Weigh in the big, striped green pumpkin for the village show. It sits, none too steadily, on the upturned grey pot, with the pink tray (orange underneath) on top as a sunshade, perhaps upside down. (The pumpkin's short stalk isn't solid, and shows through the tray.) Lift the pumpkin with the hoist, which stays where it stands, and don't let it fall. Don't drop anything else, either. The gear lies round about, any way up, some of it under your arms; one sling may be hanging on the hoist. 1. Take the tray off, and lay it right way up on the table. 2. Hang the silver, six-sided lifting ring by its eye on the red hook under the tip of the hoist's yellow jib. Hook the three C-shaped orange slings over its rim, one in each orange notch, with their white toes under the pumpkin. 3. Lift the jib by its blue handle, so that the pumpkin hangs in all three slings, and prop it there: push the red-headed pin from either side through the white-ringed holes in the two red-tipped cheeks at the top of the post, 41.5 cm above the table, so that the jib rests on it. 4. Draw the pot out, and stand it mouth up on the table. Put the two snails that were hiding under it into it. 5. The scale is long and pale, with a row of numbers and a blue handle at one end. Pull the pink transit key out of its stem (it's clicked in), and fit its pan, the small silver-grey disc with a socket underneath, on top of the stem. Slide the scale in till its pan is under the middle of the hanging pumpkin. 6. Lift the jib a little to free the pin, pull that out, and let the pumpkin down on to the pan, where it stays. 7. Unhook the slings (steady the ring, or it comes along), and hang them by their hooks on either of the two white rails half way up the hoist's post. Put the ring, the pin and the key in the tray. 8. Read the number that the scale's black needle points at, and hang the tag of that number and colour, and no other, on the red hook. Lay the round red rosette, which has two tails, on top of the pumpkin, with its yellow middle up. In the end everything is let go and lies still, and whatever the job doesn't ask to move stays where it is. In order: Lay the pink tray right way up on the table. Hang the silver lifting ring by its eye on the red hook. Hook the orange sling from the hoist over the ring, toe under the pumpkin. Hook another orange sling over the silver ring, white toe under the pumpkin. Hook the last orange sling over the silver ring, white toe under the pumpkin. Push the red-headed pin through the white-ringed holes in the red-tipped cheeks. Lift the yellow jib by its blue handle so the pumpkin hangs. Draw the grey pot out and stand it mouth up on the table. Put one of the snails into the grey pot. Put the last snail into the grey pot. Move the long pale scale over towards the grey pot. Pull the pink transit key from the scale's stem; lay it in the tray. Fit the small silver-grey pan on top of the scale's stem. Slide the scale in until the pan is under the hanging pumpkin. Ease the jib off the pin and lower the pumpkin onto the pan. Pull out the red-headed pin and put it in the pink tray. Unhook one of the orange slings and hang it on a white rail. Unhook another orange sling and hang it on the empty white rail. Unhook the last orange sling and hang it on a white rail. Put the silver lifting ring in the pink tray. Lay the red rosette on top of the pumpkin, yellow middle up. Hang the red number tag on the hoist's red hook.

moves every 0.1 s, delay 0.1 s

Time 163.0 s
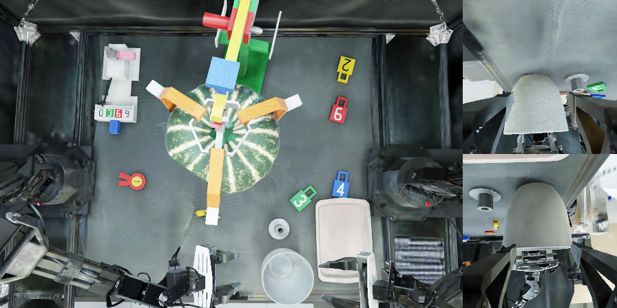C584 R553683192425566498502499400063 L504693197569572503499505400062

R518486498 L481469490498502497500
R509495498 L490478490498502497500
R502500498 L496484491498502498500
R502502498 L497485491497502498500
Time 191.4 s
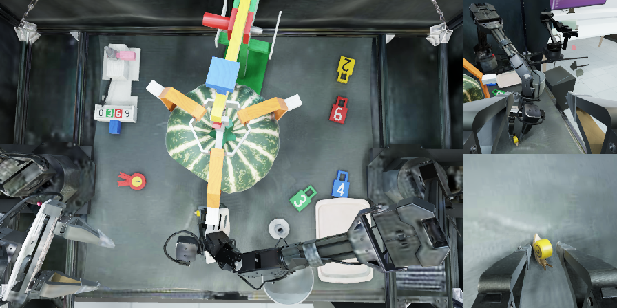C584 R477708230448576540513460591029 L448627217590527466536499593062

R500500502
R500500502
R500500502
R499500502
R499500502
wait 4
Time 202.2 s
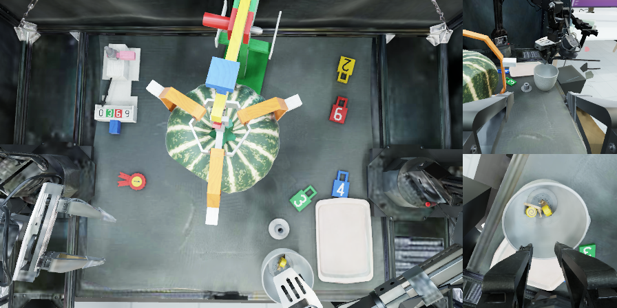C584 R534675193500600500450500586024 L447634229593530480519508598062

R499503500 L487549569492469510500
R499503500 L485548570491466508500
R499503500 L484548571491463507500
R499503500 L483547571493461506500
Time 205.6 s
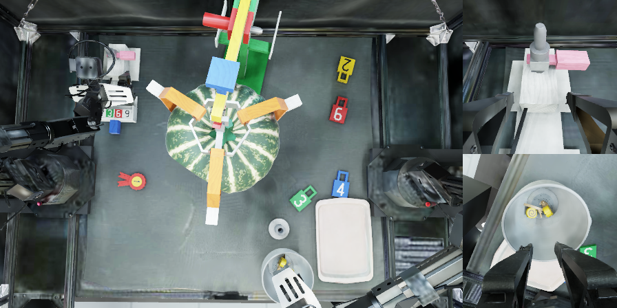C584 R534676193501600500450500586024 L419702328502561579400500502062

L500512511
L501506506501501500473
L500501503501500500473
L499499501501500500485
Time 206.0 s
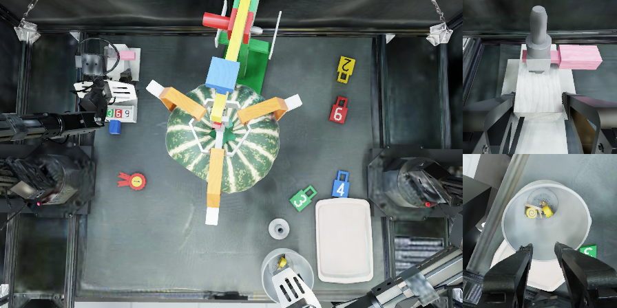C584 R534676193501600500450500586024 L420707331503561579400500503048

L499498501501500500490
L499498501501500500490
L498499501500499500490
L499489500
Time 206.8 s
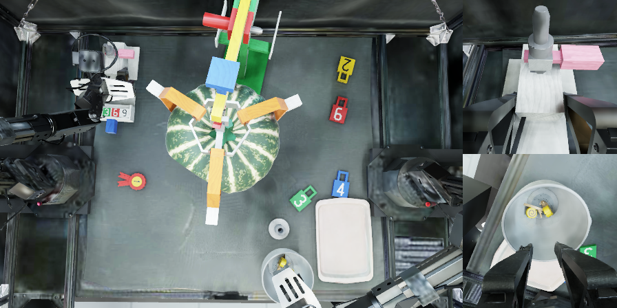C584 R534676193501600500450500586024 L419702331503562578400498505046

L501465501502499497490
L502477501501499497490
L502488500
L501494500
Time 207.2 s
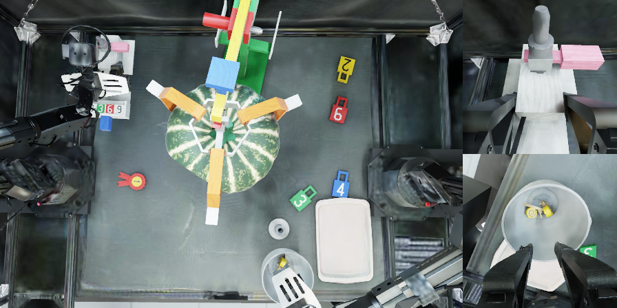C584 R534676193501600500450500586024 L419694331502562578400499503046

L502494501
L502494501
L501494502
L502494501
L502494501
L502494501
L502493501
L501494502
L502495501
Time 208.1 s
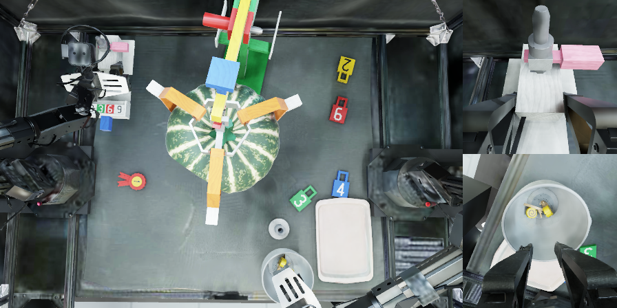C584 R534676193501600500450500586024 L419694331502562578400500503046

L502495501
L501495501
L501495501
L502495501
L501496501
L501496501
L501496501
L501496501
L501496501
R499498502501504507500 L508493485501501498490
R497496503501509514500 L515491470500502496490
R489493508501514522509 L522495449498502495490
R481491512500517528509 L522501436495501494490
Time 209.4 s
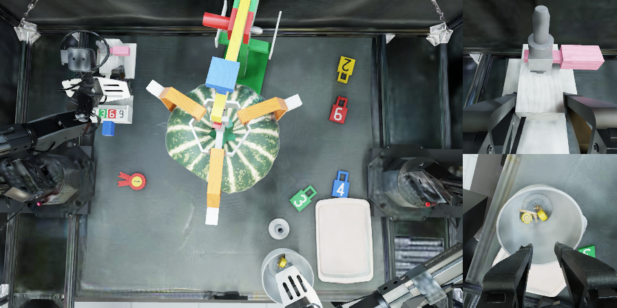C584 R532676194494600501455496589024 L421692327504562579400503503046

R464491522499521532514 L520507427494498498490
R450491530498523534509 L516511423494495502490
R440493537498524534509 L515510421497495507490
R435494542497524533505 L517506423500496510490
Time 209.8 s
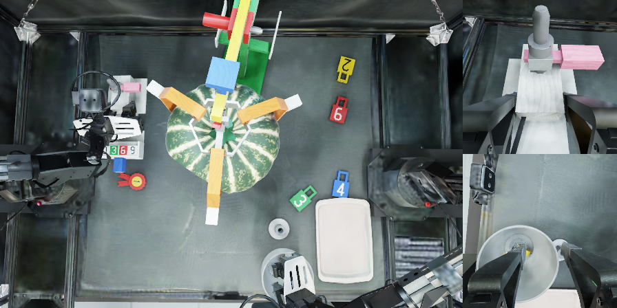C584 R519674201455589508490485598041 L430693300503566575400505500046

R437493543495522530500 L520502425504498510490
R441493540493520527500 L524499426506500509490
R454501529495512518500 L528498427506503506490
R464508518498505510500 L532497428506505504490
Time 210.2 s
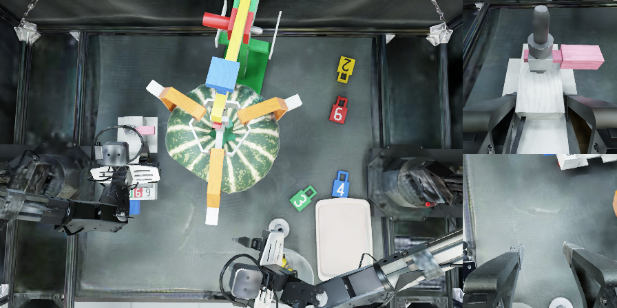C584 R497670215429568519523497597045 L438694274496562578400495498046

R480509508500501504500 L534497429505507501490
R490503503 L535498430504507499490
R496500501 L537497430501509498490
R498499501 L538496432500510497490
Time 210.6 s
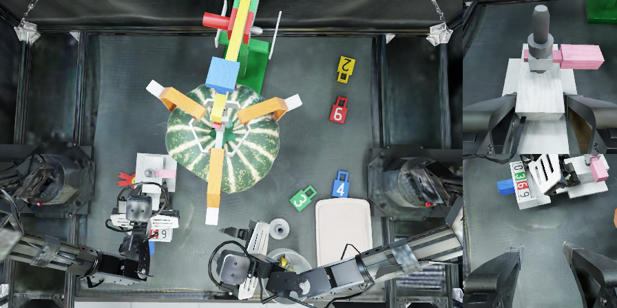C584 R490672218426564520526499597045 L451694249502558581400494506046

R498499501 L540495434499511497490
R498499501 L541493436498512497490
R498500501 L538491446498511497490
R498500501 L535488454498510496490
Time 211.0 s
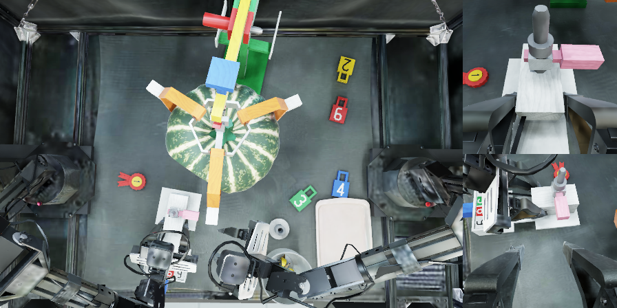C584 R490672218426564520525499597045 L465694226514560579402498519046

R498499501 L522490473499506497490
L511491487499503498490
L503493496
L501494498
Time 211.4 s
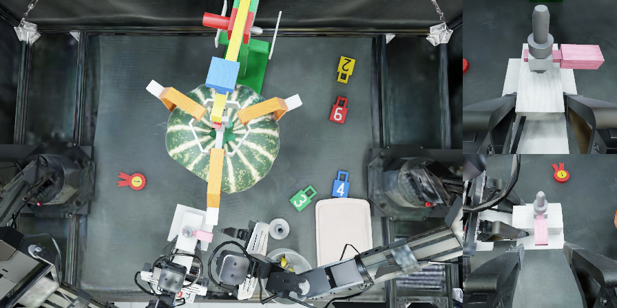C584 R490672218426564520526499597045 L472693217520561577403500525046

L501494499
L501493499
L501494498
L501494498
L501494498
L501493499
L501493499
L501494499
L501495499
L501494499
L500494499
L501495499
L501495499
L501495499
R495509501 L501495498
R490519500 L501495499
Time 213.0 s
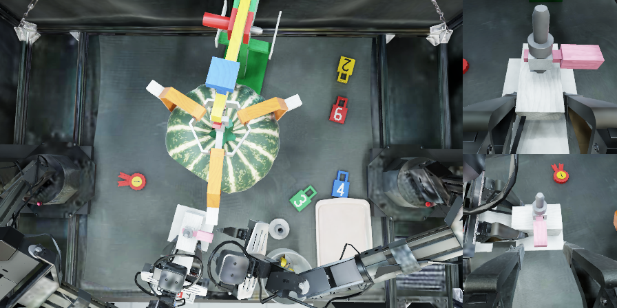C584 R490672218426564520526499597045 L472692217520561577403500525046

R485524503 L501495499
R482523504 L501495499
R485518504 L501495499
R488513502 L501495499
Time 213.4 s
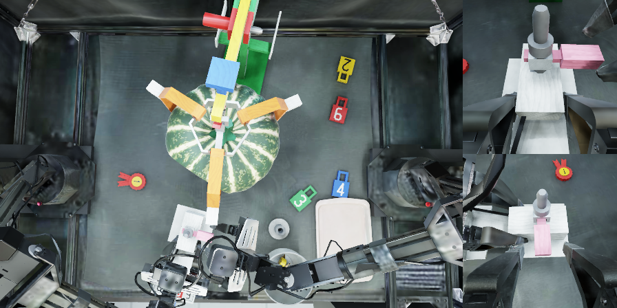C584 R485681219426564521526499597045 L472692217520561577403500525046

R494506501500499500464 L501495499
R498502500500500500464 L500495499
R499499500499500500477 L500496499
R500500499500500500491 L500496499
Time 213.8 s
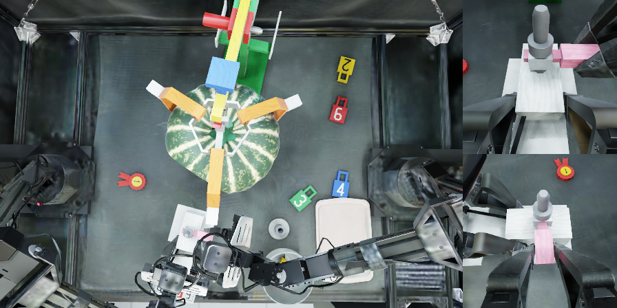C584 R482683220426564520526499597019 L472692217520560577403500525046

R500499500500500500491 L500496499
R500499499500499500491 L500496499
R505499497 L501497499
R510497497 L501496499
R512497496 L501496499
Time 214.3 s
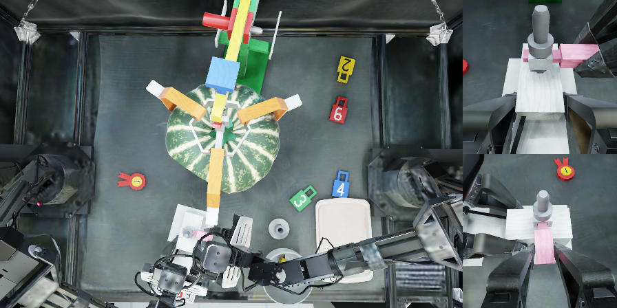C584 R482683219426564520526500597019 L472692217520560577403500525046

R513497496 L501496499
R514497496 L500497499
R515498496 L499498499
R517500494 L497500499
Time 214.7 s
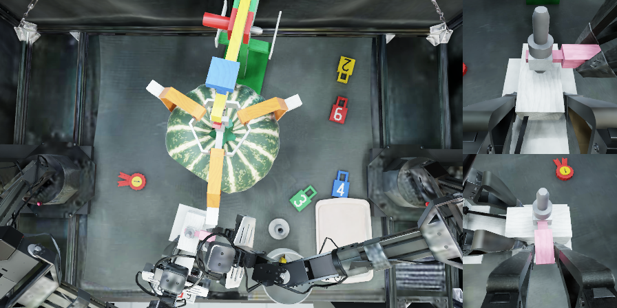C584 R484682219426564520526500597019 L473691217521560577404500527046

R517501493 L496500498
R518501492 L494501498
R518501492 L494501498
R516500496 L497500499
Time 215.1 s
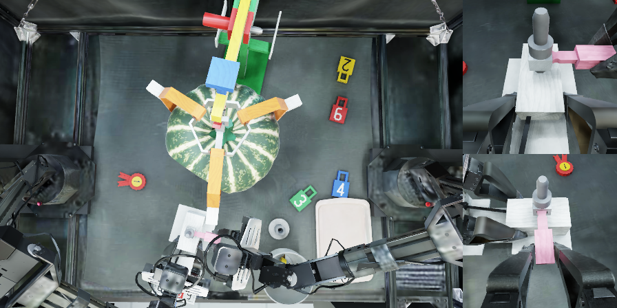C584 R488683218426564520526500597019 L473691217521561577403500526046

R515498497501500499490
R517500497
R517498496
R515497496
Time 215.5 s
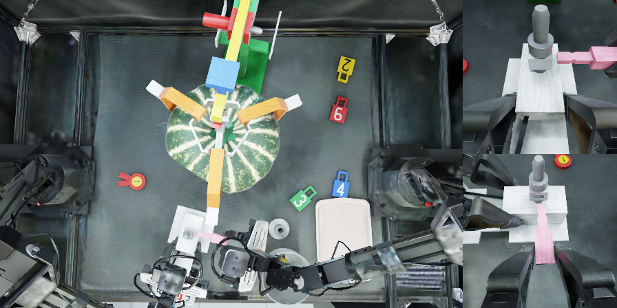C584 R492684217427565521527499596019 L472691216521561576403501526046

R514496496
R513497497
R513497497
R512498497
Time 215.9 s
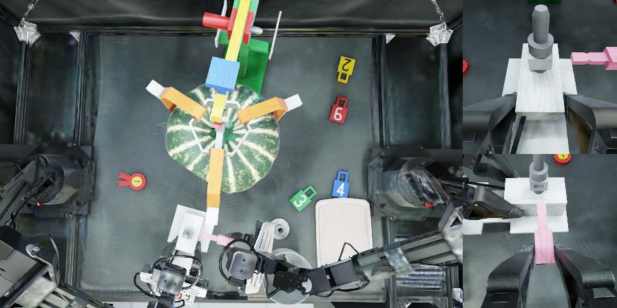C584 R495683217427565521527499596019 L472691216521561577403500526046

R508497498
R503499499
R502498500
R503498499
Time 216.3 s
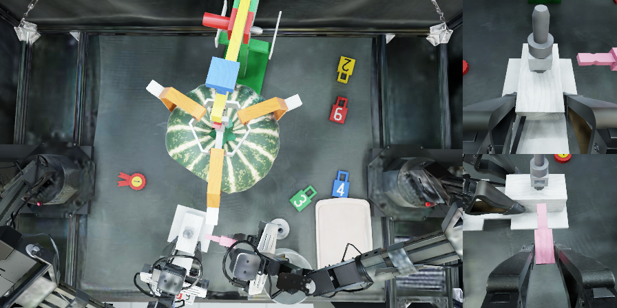C584 R496683216427565521526499596019 L472691217521561577403500526046

R503498500
R503498499
R503498499
R503498499
R503498499
R503498499
R502498500
R503499500
R502499500
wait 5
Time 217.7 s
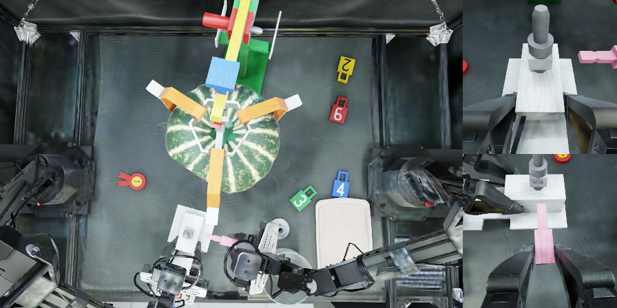C584 R497683216427565521526499596019 L472691216521561577403501526046

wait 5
R517493496498503501490
R533486491497505501490
R552481487498509500490 L505510512501503501490
R563480486500512499490 L508520524501507501490
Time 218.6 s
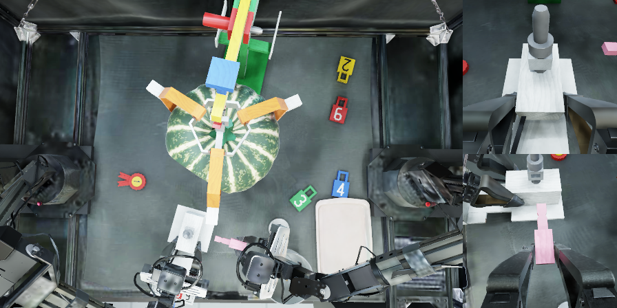C584 R502681215426564522529501596019 L472691216521561577403501526046

R572484486502516497490 L508533525501506501490
R576486487504518496490 L506540521501504502490
R580496489505522494490 L502535511
R582506491505526493490 L499529506
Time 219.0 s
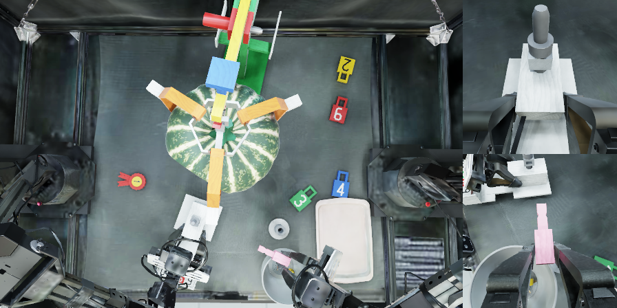C584 R529673209434565537548499588019 L475701223526561575406500533046

R578517488502529495490 L499521505
R576528485501531497490 L499518505
R563543481500528500490 L499513505502499501518
R553554478501524502490 L499509504502499501518
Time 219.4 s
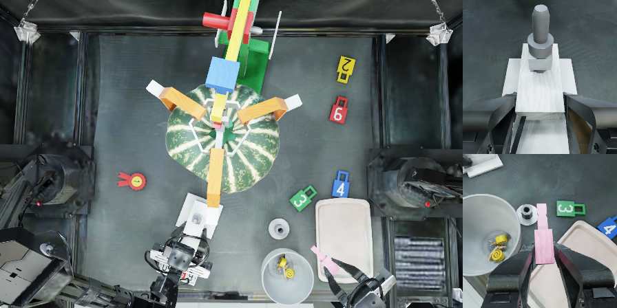C584 R554677205451568555572497569019 L475707223527561574406500534046

R538559481502517502490 L498507505502499501513
R527558484503511502490 L497508504
R516550492503506501490 L497496494500500501500
R508542499503503500490 L497483484498500499500
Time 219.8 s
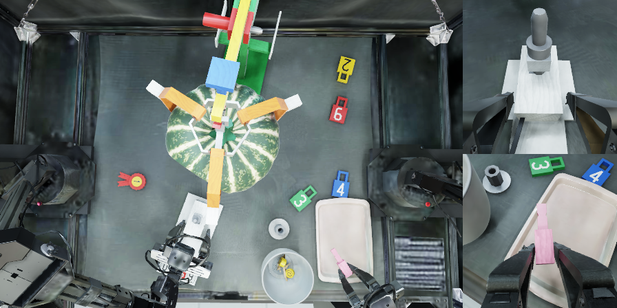C584 R570698197462566565587500550019 L475707223527560575406500534062

R503529501 L495476479
R501522503 L493473476
R501517504 L492476479
R501515504 L492479482
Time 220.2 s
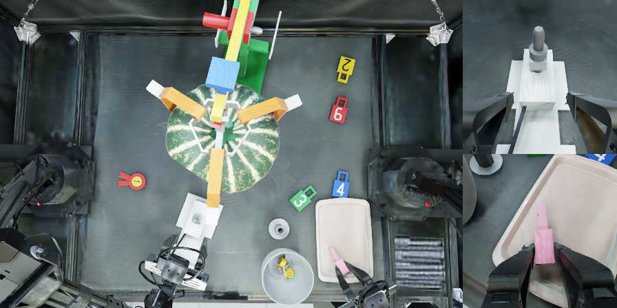C584 R571707196463566566587500549019 L474699217528561574406502534062

R501511504502501499514 L495489489500500502500
R501507505502501500514 L497498496
R502491497501501500510 L499502499
R503478490500501500500 L499502500
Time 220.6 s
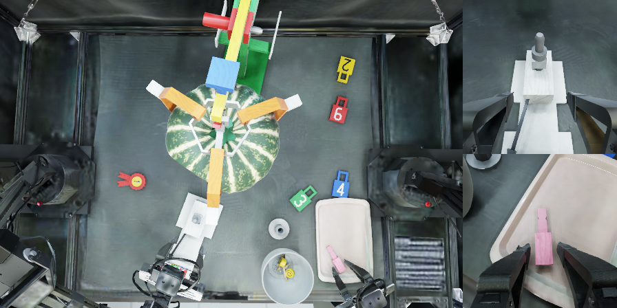C584 R571708196463566566587500549031 L472695214528561574406502534062

R505468486 L499502500
R506465486 L499502500
R505478492 L499502500
R503490496 L499503500
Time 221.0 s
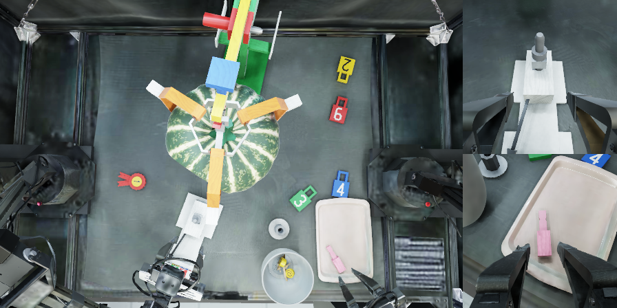C584 R572700192463566565588501548031 L472695214528561574406502534062

R501497499 L499502500
R501498499 L499502500
R500498499 L499503500
L499503500
L499502500
L499502500
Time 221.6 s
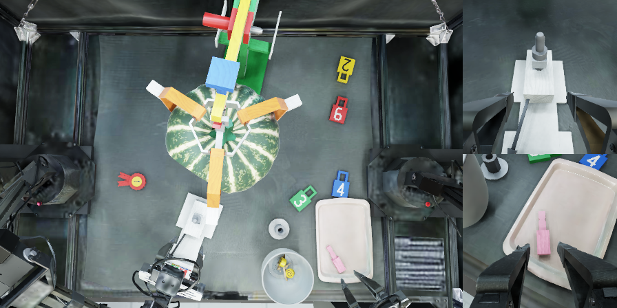C584 R573698192463566566588501548031 L472695214528561574406501534062

hold
hold
hold
hold
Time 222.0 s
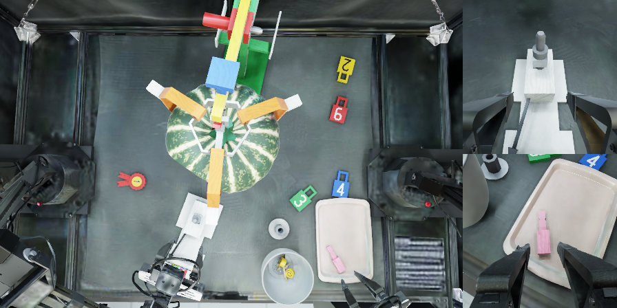C584 R573697191464566566588501548031 L472695214527561574406501534062

hold
R498496513493503498500
R497492525486506497500
R489487537476510494506
R484485542470513492506
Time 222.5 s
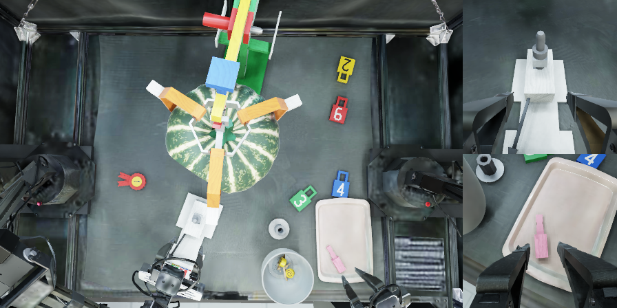C584 R572695196468575558589504545032 L472695214527561574406501534062

R469484544467517490508
R459486543466519488506
R450488541464521490507
R447488537463522492500
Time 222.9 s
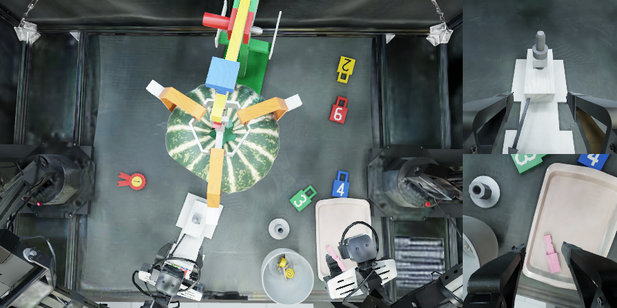C584 R563688208485594531596506528041 L472695214527561574406501534062

R450497529463522494500
R451506520462522495500
R450517511463521498500
R448527507466522498500
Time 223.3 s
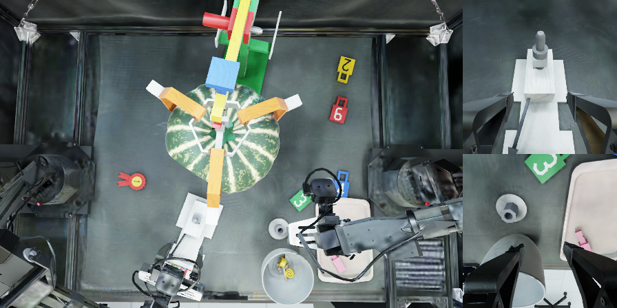C584 R544686220497598483600503499045 L472695214527561574406501534062

R464534502478516498500
R480537498488511498500
R492524494494505499500
R498512495498502499500
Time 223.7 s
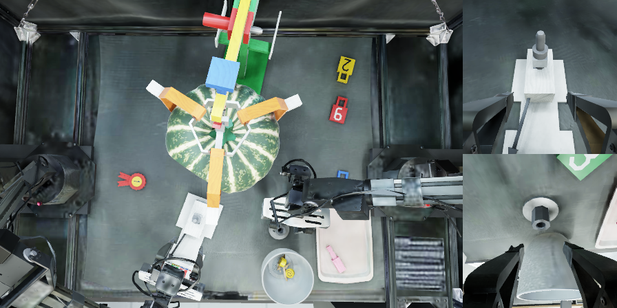C584 R533694221492591460599501483045 L472695214527561574406501534062

R500506498
R501506499
R501506499
R501506499
R500506500
R500506500
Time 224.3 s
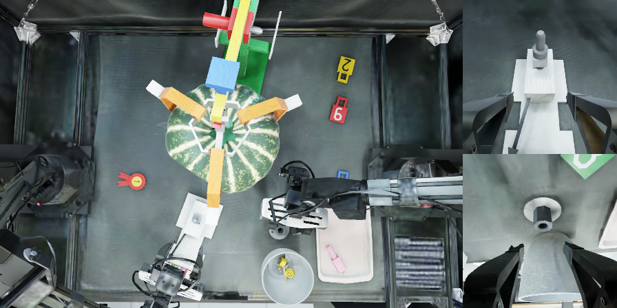C584 R532696220491590458598501482045 L472695214527561574406501534062

R501505499
R501504499
R501504499
R501504499
R501504499
R500504500
R501504500
R500504500
R501504499
R501504499
R503516496500501498500
R506527492500500496500
R506534490500499497500
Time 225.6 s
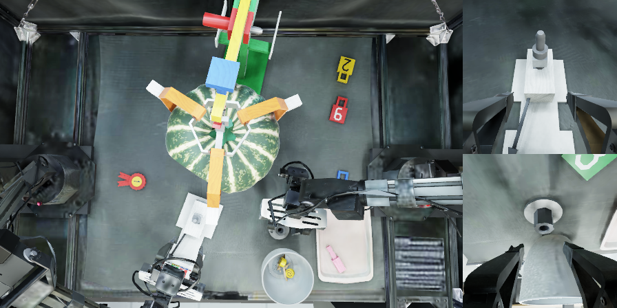C584 R532698219492591458598501482045 L472695214527561574406501534062

R504533490
R503527493
R503521495
R503514498500501498491
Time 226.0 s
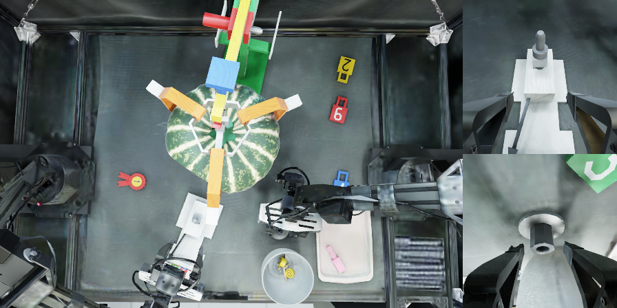C584 R532707216493591458598500483045 L472695214527561574406501534062

R504509499500501498491
R504506499500500498494
R504506499
R504506500
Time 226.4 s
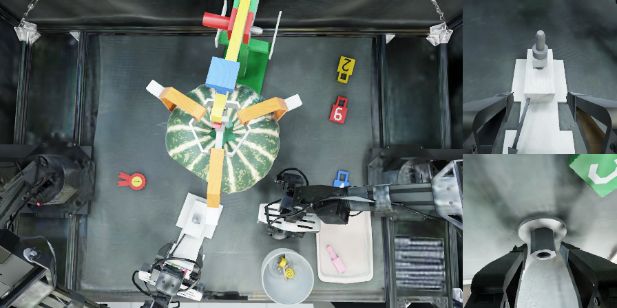C584 R532708216493591458598499482037 L472695214527561574406501534062

R504505500
R501502499500500500492
R499500500500501501492
R499500499500500500476
R500500499500500500479
R500500499500500500483
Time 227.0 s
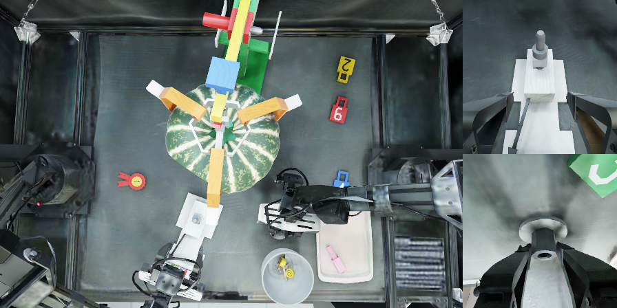C584 R531708216493590458598499482027 L472695214527561574406501534062

R499500499500501501483
R499500499500501501483
R499488499
R499476499
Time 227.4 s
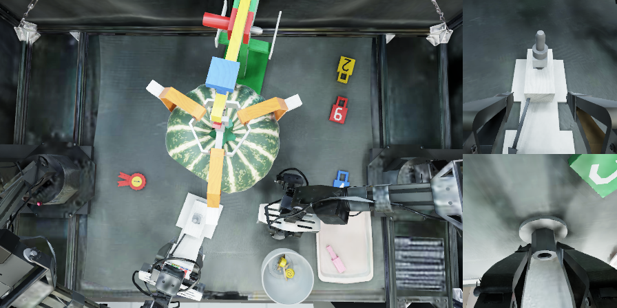C584 R531708216493591458598500482027 L472695214527561574406501534062

R499468499
R498466499
R499478499
R499490500
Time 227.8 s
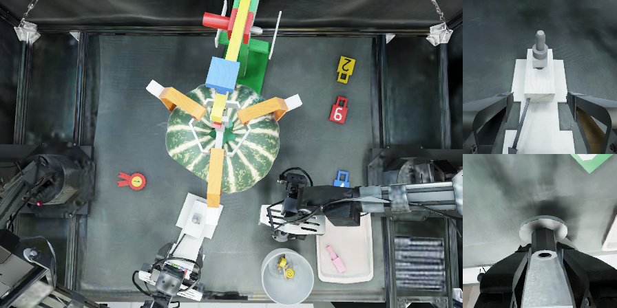C584 R532699216493591458598499482026 L472695214527561574406501534062

R499497500
R498498499
R498498500
R498498500
R498498499
R498498499
R498498500
R498498499
R498498499
R498498499
R498499499
R498498499
R498498499
R505495504505494506490 L504494501503505496500
R512492509510489512490 L507489502507510492500
